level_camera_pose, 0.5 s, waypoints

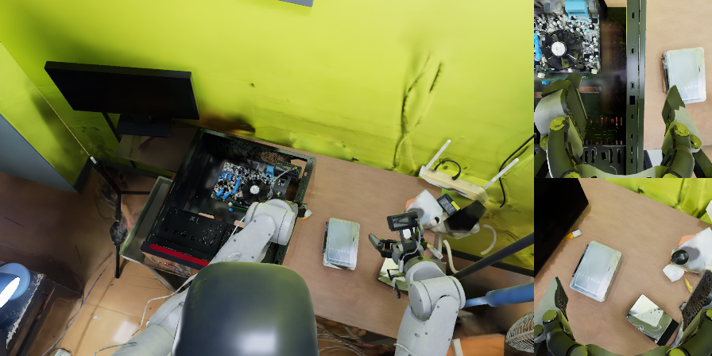R 348 1092 355, -14 57 81, 98 -3 19, 121. L 77 1102 440, 24 81 54, 95 -7 -32, 75. Camera 1368, 1 91 42, 100 -1 0
R587773339486557581598497519121 L519776360524581554595493468075

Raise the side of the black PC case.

L523778360525581552595492469075
